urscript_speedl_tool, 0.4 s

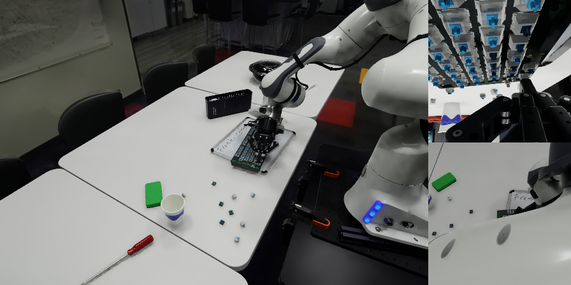R 166 638 722, -27 67 -70, 91 -7 -42, 2. Camera 689, -1 60 80, 100 2 0

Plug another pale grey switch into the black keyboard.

speedl(in_tool([0.007, 0.011, 0.000, 0.09, -0.16, -0.12]), a=5)
rq_move(254)
